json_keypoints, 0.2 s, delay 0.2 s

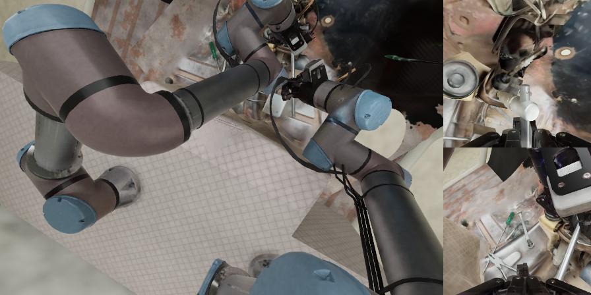R 573 -42 379, 5 60 -80, 82 -48 -31, 0. L 706 -2 298, 2 -32 -95, 48 -83 29, 13. Camera 471 -31 1105, -27 11 -96, 43 -88 -22
{"right": {"points": [566.6, -113.8, 474.8, 564.3, -36.9, 382.2, 580.7, -46.6, 375.9]}, "left": {"points": [704.4, 36.5, 411.8, 714.1, -15.7, 303.0, 698.4, 11.3, 293.5]}}

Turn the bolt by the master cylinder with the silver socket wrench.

{"right": {"points": [566.6, -113.8, 474.8, 564.3, -36.9, 382.1, 580.8, -46.6, 375.9]}, "left": {"points": [698.7, 36.1, 404.8, 705.9, -10.6, 294.0, 696.3, 6.2, 288.1]}}
